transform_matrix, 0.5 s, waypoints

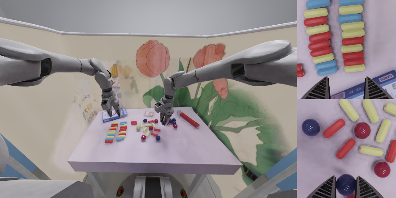R 428 -81 70, 8 5 -100, 85 53 9, 34. L 453 306 104, 15 1 -99, -2 100 0, 60. Base. Camera -122 25 579, 88 2 -48, 3 -100 1
right matrix: -0.528 0.845 0.081 0.428 0.849 0.526 0.046 -0.081 -0.004 0.094 -0.996 0.070; gripper: 0.034
left matrix: -0.989 -0.020 0.150 0.453 -0.019 1.000 0.006 0.306 -0.150 0.003 -0.989 0.104; gripper: 0.060
base: 0.000 0.000 0.000

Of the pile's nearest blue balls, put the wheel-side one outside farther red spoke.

right matrix: -0.513 0.854 0.081 0.406 0.858 0.511 0.045 -0.082 -0.003 0.093 -0.996 0.038; gripper: 0.029
left matrix: -0.988 -0.021 0.150 0.453 -0.020 1.000 0.004 0.306 -0.150 0.001 -0.989 0.104
